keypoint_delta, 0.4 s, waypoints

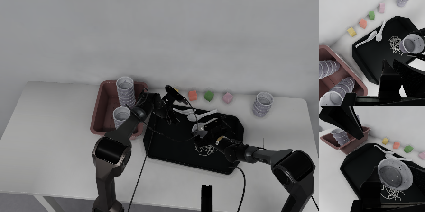R 170 1114 672, -44 53 72, 86 1 52, 76. L 46 1060 710, 38 88 29, 64 -2 -77, 22. Camera 1237, 0 81 58, 100 0 0

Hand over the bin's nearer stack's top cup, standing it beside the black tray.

R627530471566494563569492495 L384507498468500553433499521
